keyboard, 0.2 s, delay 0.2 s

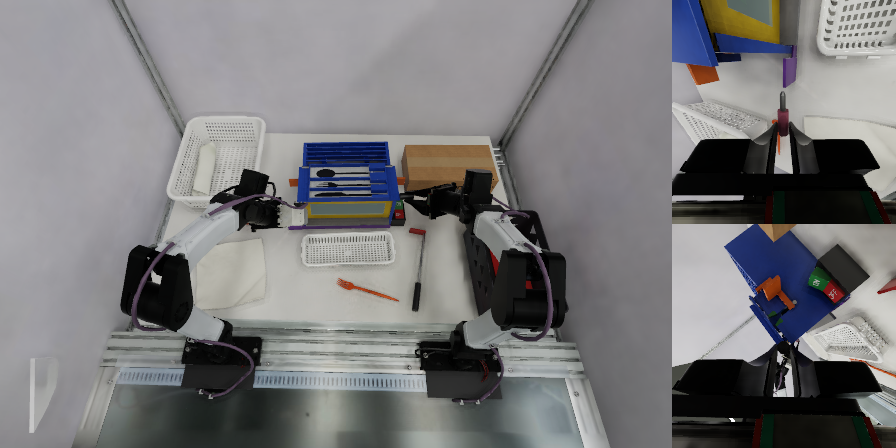R 204 794 557, -57 53 63, 1 77 -64, 19. L -196 857 524, 30 86 41, 4 42 -91, 15. Camera 960, 0 86 51, 100 0 0

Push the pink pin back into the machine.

R> f2 x19 L> d1 r2 w6 i1 x15
